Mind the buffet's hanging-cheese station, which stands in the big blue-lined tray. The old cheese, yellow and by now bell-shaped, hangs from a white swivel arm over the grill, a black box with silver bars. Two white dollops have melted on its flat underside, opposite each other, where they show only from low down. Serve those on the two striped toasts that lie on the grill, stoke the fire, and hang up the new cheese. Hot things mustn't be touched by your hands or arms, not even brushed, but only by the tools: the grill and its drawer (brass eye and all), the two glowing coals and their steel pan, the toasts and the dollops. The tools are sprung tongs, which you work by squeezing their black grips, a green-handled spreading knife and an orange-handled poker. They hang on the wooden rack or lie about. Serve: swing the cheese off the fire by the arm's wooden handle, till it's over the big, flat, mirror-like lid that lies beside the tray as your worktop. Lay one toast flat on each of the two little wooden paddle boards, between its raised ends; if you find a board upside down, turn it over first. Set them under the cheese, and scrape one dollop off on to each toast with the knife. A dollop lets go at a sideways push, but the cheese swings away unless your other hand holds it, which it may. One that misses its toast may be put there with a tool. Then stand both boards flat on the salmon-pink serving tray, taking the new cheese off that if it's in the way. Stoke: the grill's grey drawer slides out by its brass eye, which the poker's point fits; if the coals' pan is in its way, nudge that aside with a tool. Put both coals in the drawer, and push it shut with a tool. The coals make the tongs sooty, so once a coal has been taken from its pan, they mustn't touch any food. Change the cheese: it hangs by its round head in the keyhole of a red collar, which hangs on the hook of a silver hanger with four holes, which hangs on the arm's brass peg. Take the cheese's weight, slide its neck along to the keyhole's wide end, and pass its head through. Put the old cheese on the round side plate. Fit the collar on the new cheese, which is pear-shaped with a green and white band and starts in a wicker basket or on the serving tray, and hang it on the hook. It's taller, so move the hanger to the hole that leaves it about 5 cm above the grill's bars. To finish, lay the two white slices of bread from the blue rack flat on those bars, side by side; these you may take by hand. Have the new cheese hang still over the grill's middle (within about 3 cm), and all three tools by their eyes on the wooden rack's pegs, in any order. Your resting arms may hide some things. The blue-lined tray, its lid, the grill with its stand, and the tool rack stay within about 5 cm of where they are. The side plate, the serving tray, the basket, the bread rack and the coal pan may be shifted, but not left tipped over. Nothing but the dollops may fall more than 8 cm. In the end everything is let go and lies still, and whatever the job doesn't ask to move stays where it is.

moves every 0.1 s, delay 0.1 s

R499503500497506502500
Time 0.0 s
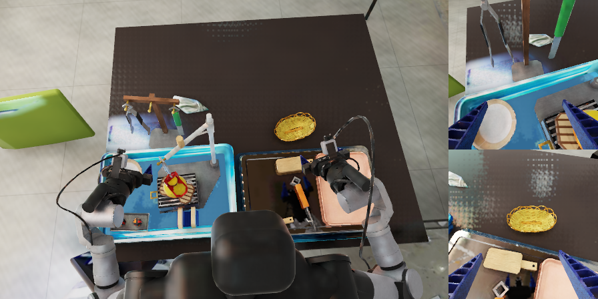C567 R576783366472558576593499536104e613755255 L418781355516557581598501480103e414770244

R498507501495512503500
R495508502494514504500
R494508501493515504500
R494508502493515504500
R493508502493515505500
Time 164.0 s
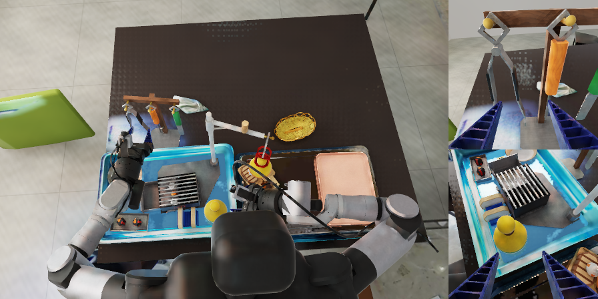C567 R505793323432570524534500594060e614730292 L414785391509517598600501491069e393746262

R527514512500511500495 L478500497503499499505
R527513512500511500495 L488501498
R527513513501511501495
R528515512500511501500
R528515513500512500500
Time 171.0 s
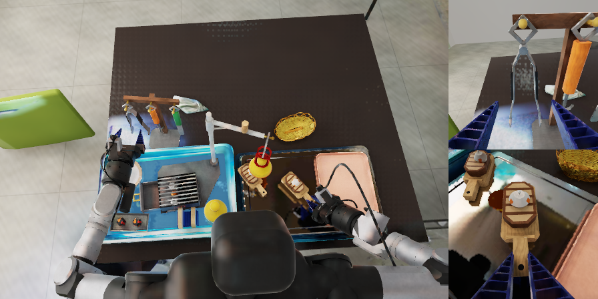C567 R579818331450566556574500567020e629715257 L408785390508515599600500492073e396752258

R535500491499496500490
R536501492499497499490e499484512
R536500494500497499490
R536500494500497499490
R536500495500497499490
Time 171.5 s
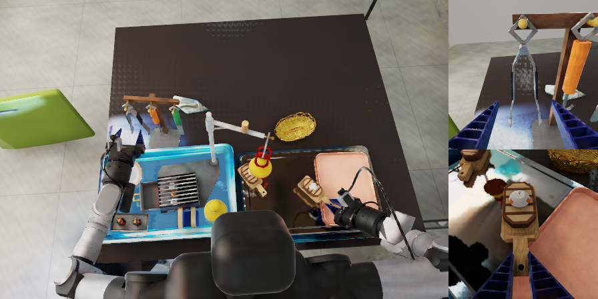C567 R596817327446566552570500571020e629708261 L408785390508515599600500492073e396752258

R536500495500498499490
R536500496500498499490
R536501497
R536501498500498499490
R536501497
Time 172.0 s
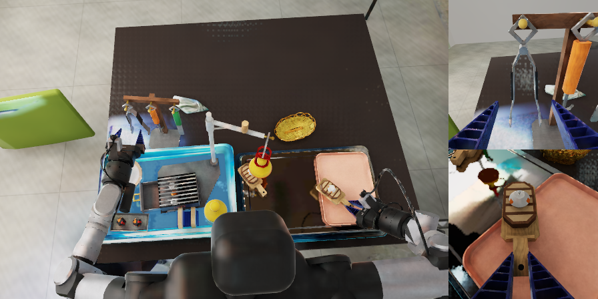C567 R613817326444567550567500574020e629711262 L408785390508515599600500492073e396752258

R534501498500499499490
R529503498499499500490
R522503499e497514511
R513508499e497512511
R506512498
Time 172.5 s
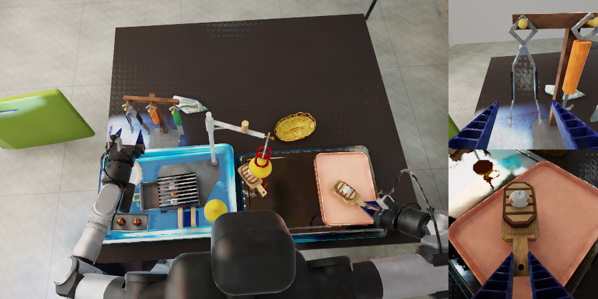C567 R626818326444567549566500575020e628719264 L408785390508515599600500492073e396752258

R501513498
R502510499
R501508499500499500490
R501507498
R501506499e497504508
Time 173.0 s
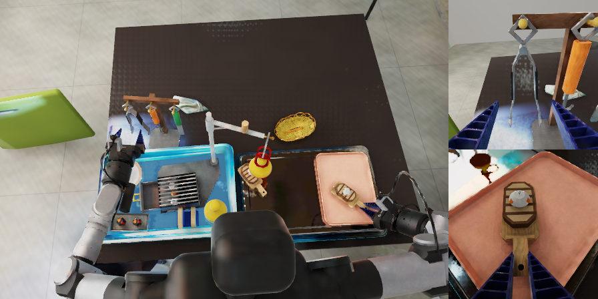C567 R627823325444567549565500576020e627724266 L408785390508515599600500492073e396752258

R501507498e497503508
R500508498
R500506498
hold
hold
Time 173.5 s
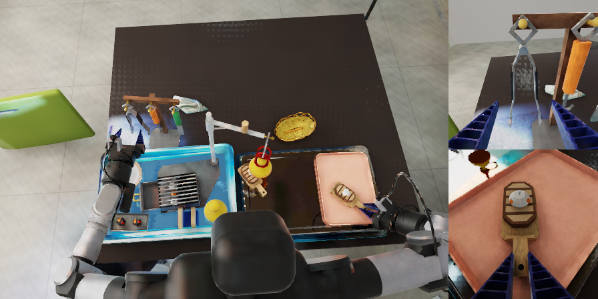C567 R627825325443567549565500576020e626727268 L408785390508515599600500492073e396752258

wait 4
R500500499500500500531
R500500499500500500531
R500500499500500500525
R500500499500500499506
hold
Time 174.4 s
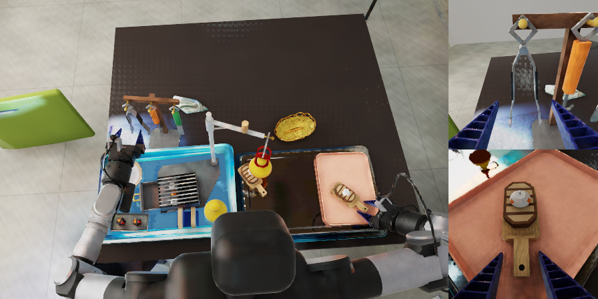C567 R626826325443567548565500576050e626726268 L408785390508515599600500492073e396752258

hold
hold
R506489497
R509478494
R510471492
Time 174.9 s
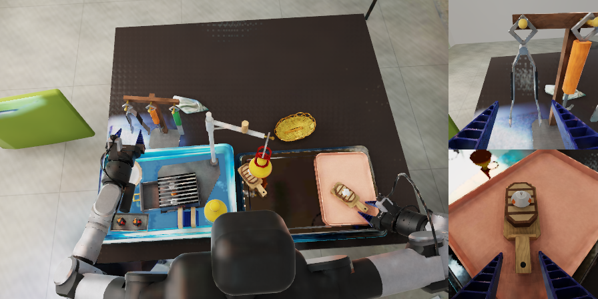C567 R629821324444567548565499576050e627721267 L408785390508515599600500492073e396752258

R507469491
R495473494500501501500
R483478497501502501500
R470490501501502502500
R465499503500502502500
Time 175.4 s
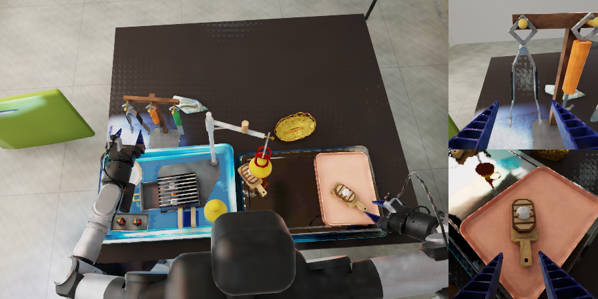C567 R625810321446567551567499574050e629707264 L408785390508515599600500492073e396752258

R462502505500502502500
R464501505501502501500
R464501504501502502500
R464501504500502502500
R465501505500502501500
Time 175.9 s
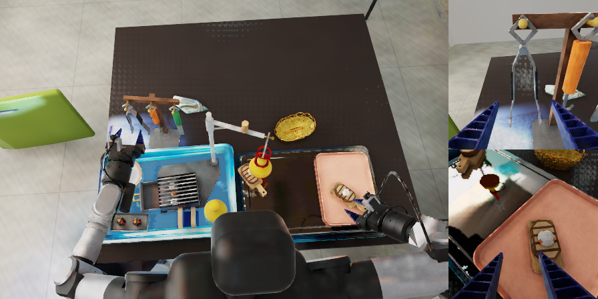C567 R607811324446565554570500571050e628701264 L408785390508515599600500492073e396752258

R464501506501502501500
R464501506501502502500
R464501505501503502500
R463502504501503501500
R462502503
